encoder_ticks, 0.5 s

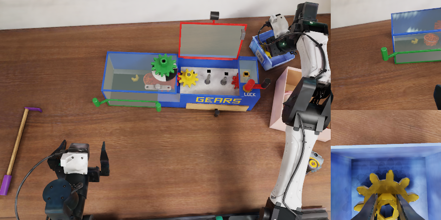R joints -16 155 142 -53 -16 -32, 596 -374 37, 45 16 -88, 32 -95 -1, 20. L joints 0 1 8 -23 2 8, 225 241 170, 96 -3 -29, -7 -99 -13, 99. Camera 28 23 885, 37 -1 -93, -5 -100 -1
1865,3816,3665,1446,1865,1687,20,2043,2058,2136,1781,2065,2137,99

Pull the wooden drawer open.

1865,3816,3663,1446,1864,1686,34,2043,2058,2136,1781,2065,2137,99
